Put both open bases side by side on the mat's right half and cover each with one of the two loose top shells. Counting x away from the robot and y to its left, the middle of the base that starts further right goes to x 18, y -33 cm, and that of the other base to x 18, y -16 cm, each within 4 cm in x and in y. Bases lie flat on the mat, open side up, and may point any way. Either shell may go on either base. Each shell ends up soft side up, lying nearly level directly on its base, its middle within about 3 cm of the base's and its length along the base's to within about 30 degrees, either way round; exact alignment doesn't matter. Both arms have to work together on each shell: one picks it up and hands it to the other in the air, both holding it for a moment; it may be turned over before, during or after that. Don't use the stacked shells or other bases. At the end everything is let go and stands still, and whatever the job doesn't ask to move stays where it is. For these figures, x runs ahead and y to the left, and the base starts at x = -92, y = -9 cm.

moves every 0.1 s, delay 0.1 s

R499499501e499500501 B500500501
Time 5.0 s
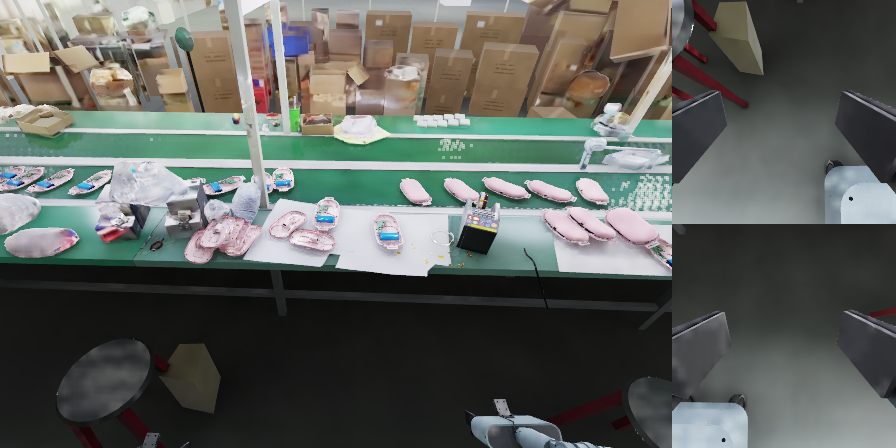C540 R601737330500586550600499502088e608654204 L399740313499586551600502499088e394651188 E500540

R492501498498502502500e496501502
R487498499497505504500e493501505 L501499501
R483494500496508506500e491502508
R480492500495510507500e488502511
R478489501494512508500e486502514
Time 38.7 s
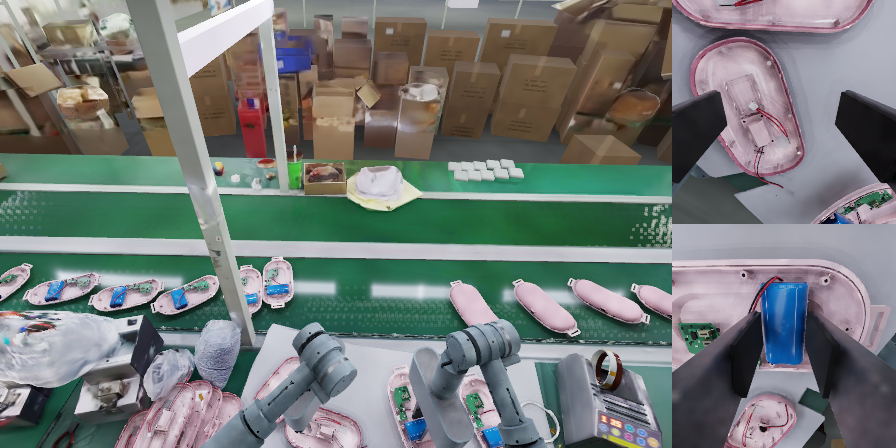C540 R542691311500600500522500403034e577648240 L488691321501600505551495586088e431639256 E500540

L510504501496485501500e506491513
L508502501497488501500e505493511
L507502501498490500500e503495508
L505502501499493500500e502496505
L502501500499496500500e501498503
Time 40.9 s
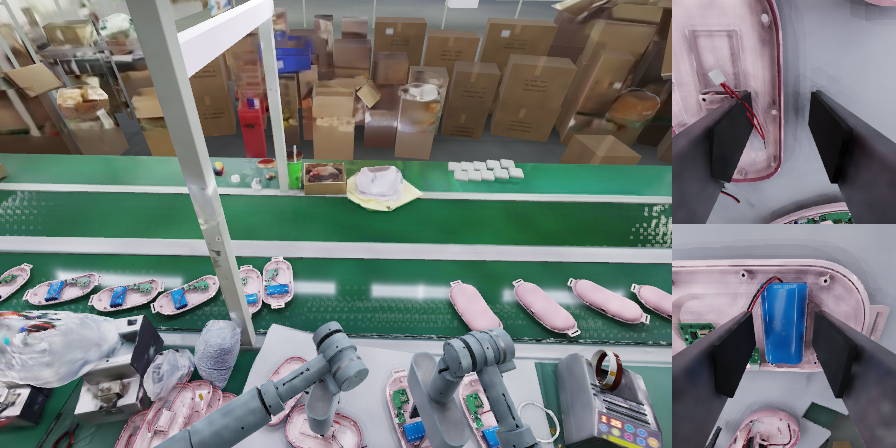C540 R542696312500600500522500403046e578649238 L493699321500600499529501596038e426635268 E500540

L500500500500500500489
L500500500500500500489
L500500500500500500489
L500500500500500500489
L500500500500500500490
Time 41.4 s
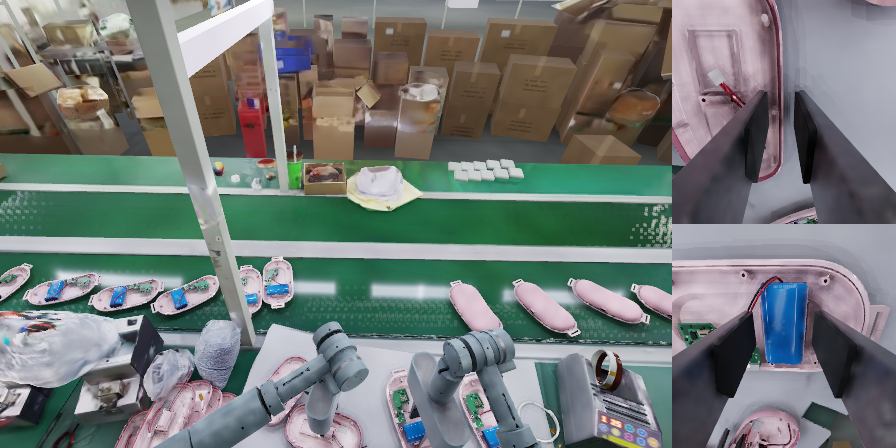C540 R542696312500600500522500403046e578649238 L493699321500600499529501596014e426635268 E500540

L500500500500500500492
L500500500500500500494
L500500500500500500495
L500500500500500500495
L500500500500500500495
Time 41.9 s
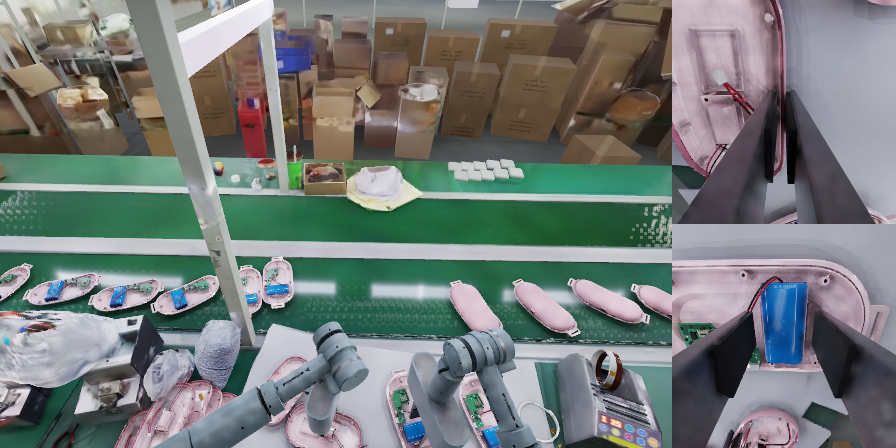C540 R542696312500600500522500403046e578649238 L493699321500600499529501596006e426634268 E500540

R500495500 L500494500500500500505
R500488500 L500488500
R500492500 L500492501
R500494500501500500540 L501492500
R500491500500500500540 L500488500e494496509
R500490500500500500526 L500486501e493495511
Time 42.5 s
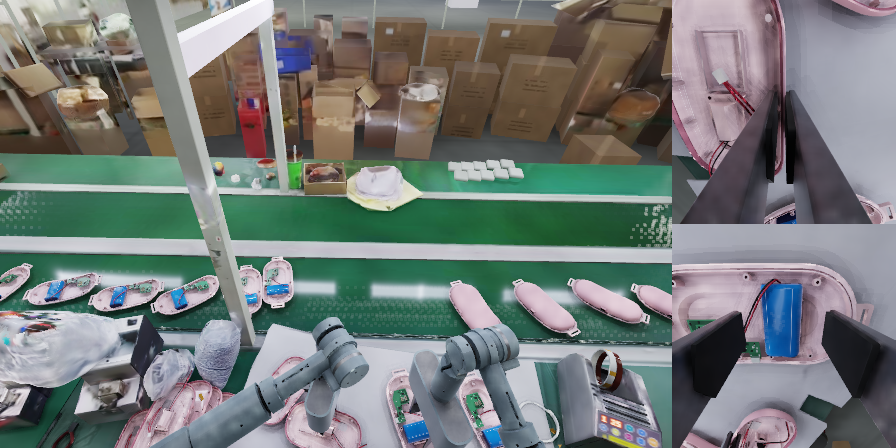C540 R543692311500600500523500403083e578649239 L494694320500600499529501596005e426634269 E500540

R500490501500500500505 L500485501
R500489500 L500486500
R500489501 L501486500
R499493501 L501490501
R499497501 L501496501
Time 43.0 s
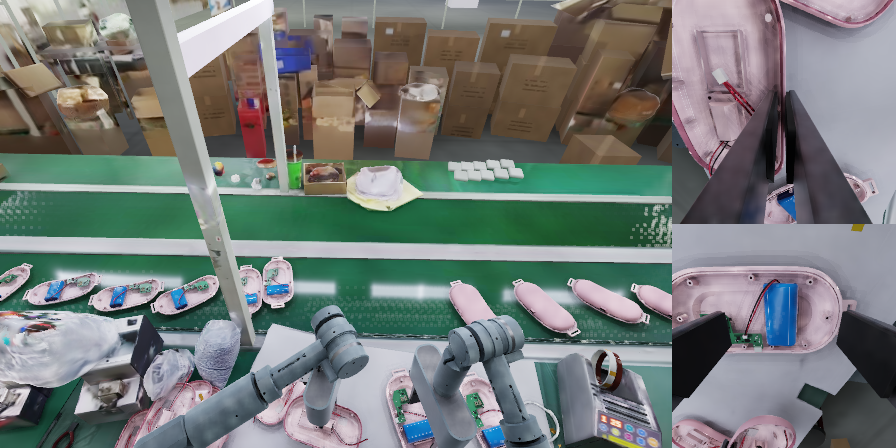C540 R542687311500600500523500403087e577648241 L493687321499600499529501596005e425632272 E500540

Le496499504
Le496499503
hold
hold
hold
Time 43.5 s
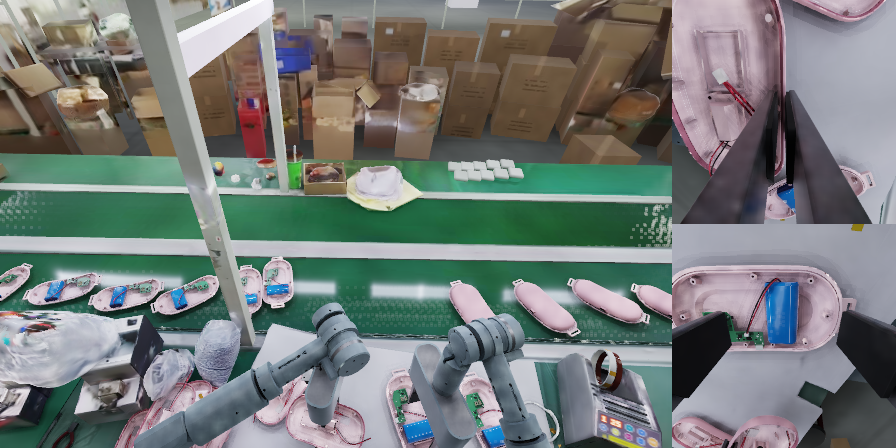C540 R542687311500600500523500403087e577648242 L494687321500600499529501596005e425631273 E500540

L501500499500501499500e499501499
L503500497498503497500e497503498
L507499494496505493500e496504496
L511497492495506489500e494506494
L513494490495508486500e492507492
L515490490495510483500e491509491
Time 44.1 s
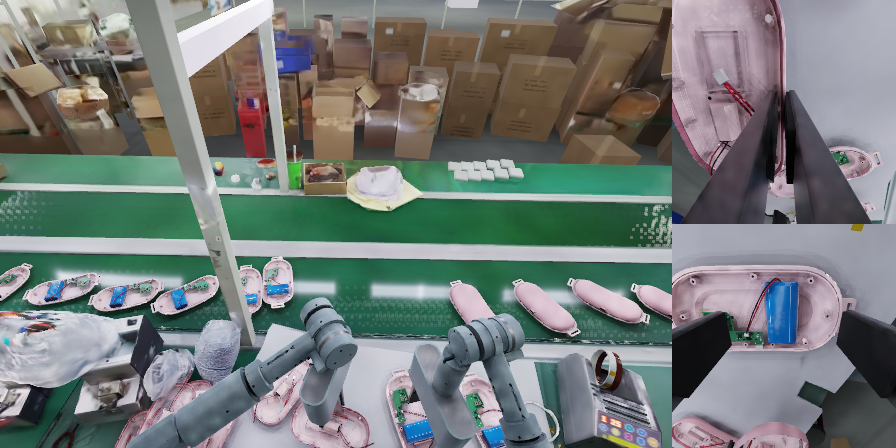C540 R542687311500600500523500403087e577648242 L498685318515598492540501592005e423634270 E500540

L516486492495511480500e491509489
L516481494497511478500e490510488
L515475497499510475500e489511486
L512470501502509474500e488511485
L508465506505508473500e488511484
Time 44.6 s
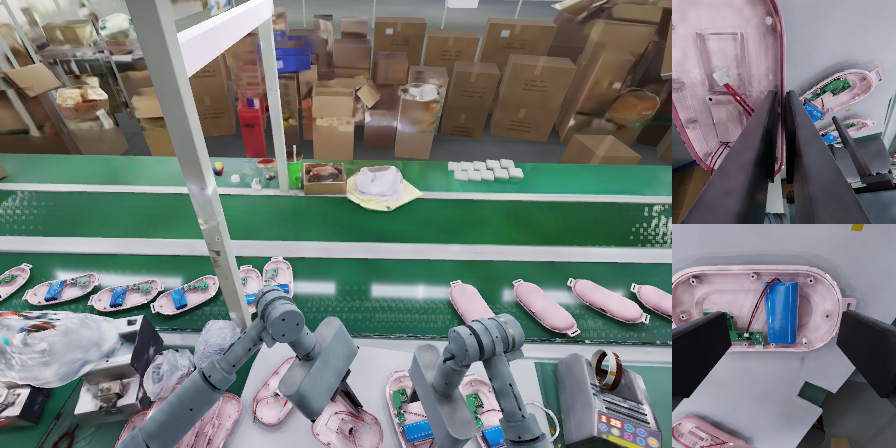C540 R542687311500600500523500403087e577648242 L507673315554583482556481581005e417639264 E500540

L503461510508507473500e488510483
L497457513511505474500e488510483
L491454515514503474500e488510482
L485453518516501475500e488509481
L480454518517499478500e489508483
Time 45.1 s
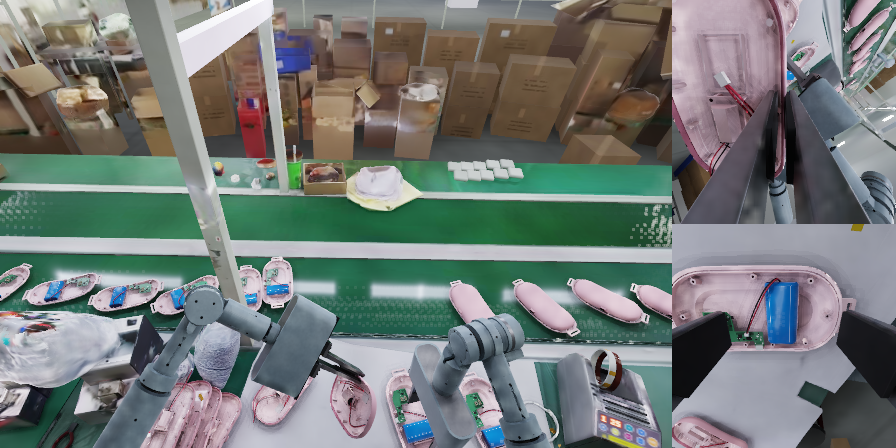C540 R542687311500600500523500403087e577648242 L506648323587549491542437565005e411644255 E500540

L476455518518498481500e490507484
L473457516519497483500e491506485
L472461515518496485500e491506485
L472466512516495488500e492505486
L474469510514495490500e494504488
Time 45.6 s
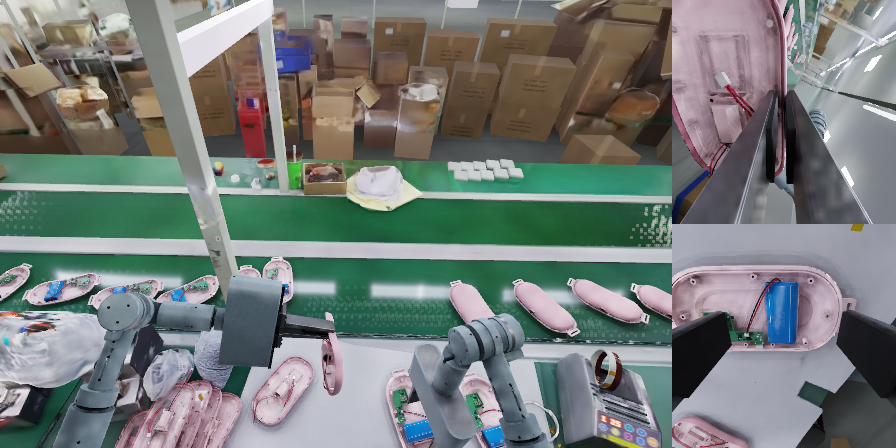C540 R542687311500600500523500403087e577648242 L492625331598519509515409539005e406647247 E500540

L479477506511496493500e495503491
L484483505508497495500e496502493
L491491502505498498500e498501496
L496496501e499501498
hold
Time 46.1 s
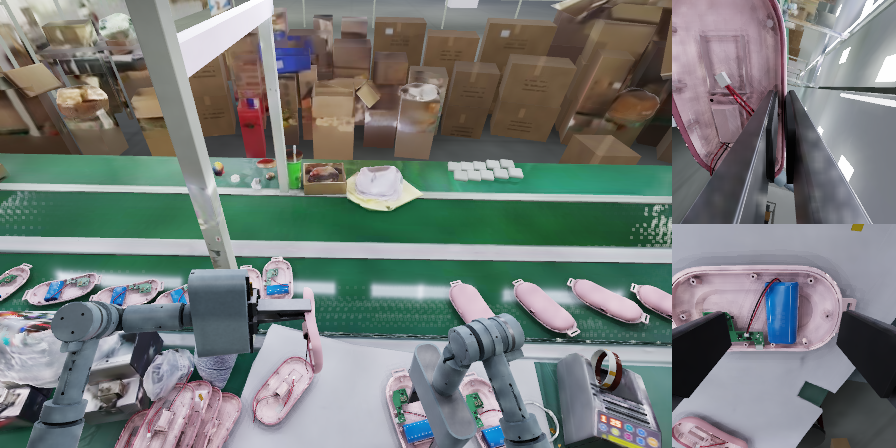C540 R542687311500600500523500403087e577648242 L485618333598510516506404527005e404648243 E500540

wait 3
R498500499500499501500e500500499
R493499498499496504500e500500500
R485499496497492508500e498499500
R478497495496489512500e497499501
R472493493496486516500e496499501
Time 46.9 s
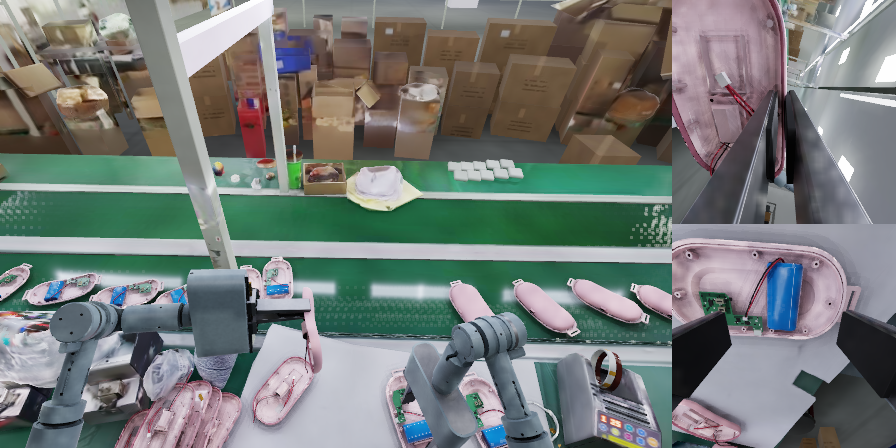C540 R536686310489599496534500406087e576648242 L485618333598510516506404527005e404648243 E500540

R468489493497484520500e496499500
R465484494498483523500e495499500
R462476494500482527500e495498501
R463469495503482529500e495498501
R466463497505482531500e494498501
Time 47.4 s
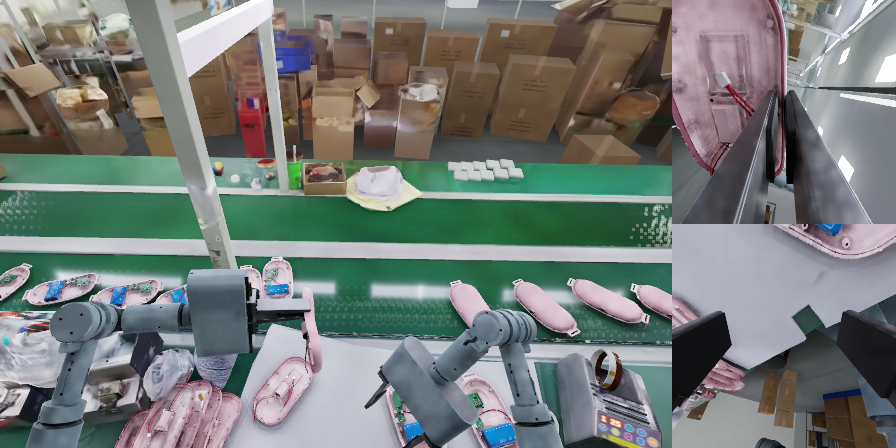C540 R517675306449585484560522423087e573647243 L485618333598510516506404527005e404648243 E500540

R470456500508484532500e494497502
R475450502510487533500e495498502
R482448504512489533500e495498502
R489447507514491531500e495498502
R496447508514494530500e495498503
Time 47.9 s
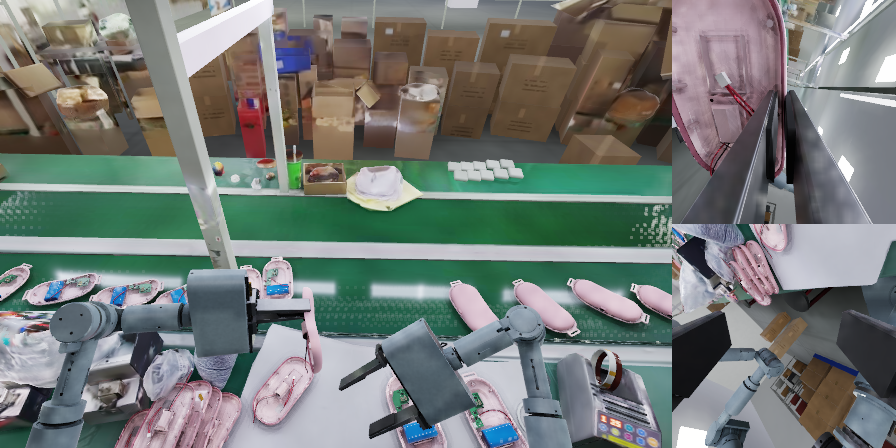C540 R504648307413544479549571449087e571646243 L485618333598510516506404527005e404648243 E500540

R502450509514497528500e496498501
R507455509514499525500e496498501
R510462507512500521500e497498501
R510469506510501516500e498499501
R508477505508501512500e498499501
